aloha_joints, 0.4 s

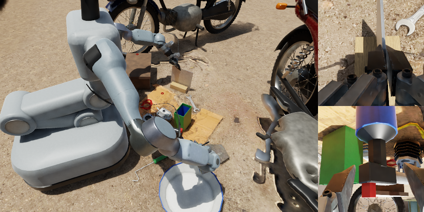R joints -29 22 -48 65 -146 -39 54, 333 -329 177, 5 78 -63, -100 1 -7, 54. L joints 28 -46 10 -49 -19 9 51, 615 336 191, 46 -50 -74, -76 -65 -3, 3. Camera -20 -871 1109, 24 66 -71, 94 -35 0
[0.484, -0.802, 0.166, -0.855, -0.340, 0.149, 0.885, 0.03, -0.498, 0.391, -0.842, 1.133, -2.542, -0.679, 0.942, 0.53]

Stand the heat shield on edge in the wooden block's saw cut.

[0.486, -0.813, 0.166, -0.830, -0.338, 0.128, 0.883, 0.00, -0.498, 0.391, -0.842, 1.133, -2.542, -0.679, 0.942, 0.54]
